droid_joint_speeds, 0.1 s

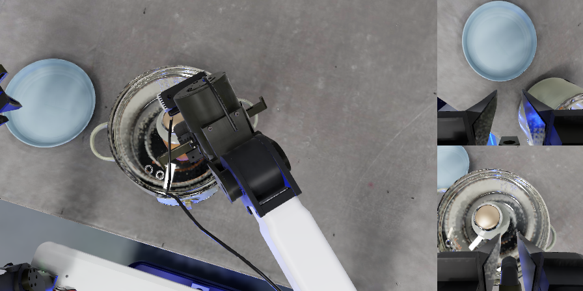R joints 48 119 126 -66 1 1, 353 71 221, 34 35 -87, 72 -69 0, 20. L joints 28 86 79 -71 17 -29, 287 395 177, 29 -17 -94, 78 -53 33, 33. Camera 208 2 799, 20 6 -98, 29 -96 0

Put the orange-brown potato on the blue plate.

[0.09, -0.17, -0.30, 0.31, -0.01, -0.04, 0.43, 0.00, 0.00, 0.00, 0.00, 0.00, 0.00, 0.62]
